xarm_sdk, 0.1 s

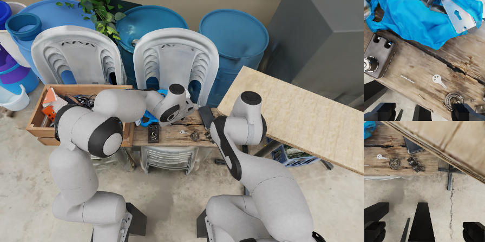R 323 -278 326, 1 -1 -100, 2 -100 1, 78. L 474 -21 162, -1 0 -100, 50 -86 0, 58. Camera -105 -43 1180, 50 -1 -87, 3 -100 2
right.set_servo_cartesian([322.9, -278.2, 326.3, 179.4, -0.5, 1.1])
right.set_gripper_position(850)
left.set_servo_cartesian([474.4, -21.4, 161.9, -179.7, 0.3, 30.2])
left.set_gripper_position(628)

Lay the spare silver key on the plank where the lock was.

finish()
